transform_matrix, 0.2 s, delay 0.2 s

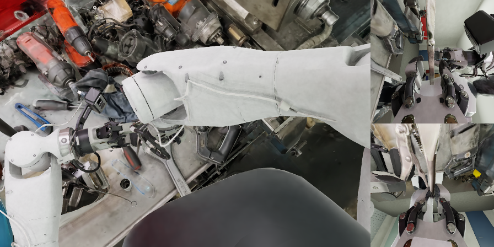R 383 -50 223, 0 -1 -100, 12 -99 1, 11. L 424 3 228, -17 -98 1, -2 1 100, 35. Camera 164 7 941, 31 -13 -94, -40 -92 0
right matrix: 0.993 0.122 0.004 0.383 0.122 -0.992 -0.009 -0.050 0.002 0.010 -1.000 0.223; gripper: 0.011
left matrix: 0.984 -0.015 -0.175 0.424 -0.175 0.014 -0.985 0.003 0.017 1.000 0.011 0.228; gripper: 0.035

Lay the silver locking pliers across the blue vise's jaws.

right matrix: 0.992 0.123 0.004 0.384 0.123 -0.992 -0.009 -0.064 0.003 0.010 -1.000 0.225; gripper: 0.000
left matrix: 0.984 -0.014 -0.175 0.425 -0.175 0.011 -0.985 0.050 0.016 1.000 0.009 0.240; gripper: 0.036
